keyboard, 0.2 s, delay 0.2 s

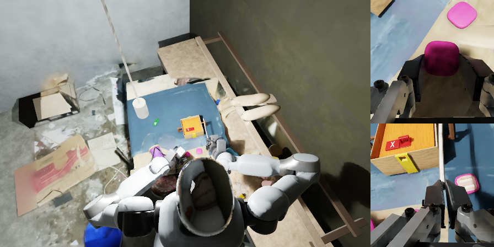R 127 1213 570, -20 66 72, 98 13 15, 6. L -14 1292 503, 48 72 50, 73 -2 -68, 39. Camera 1342, -1 87 50, 100 2 0

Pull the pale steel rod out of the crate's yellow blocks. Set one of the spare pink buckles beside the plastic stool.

R> d11 f11 w25 e1 l2 x6 L> d9 f9 s7 x39
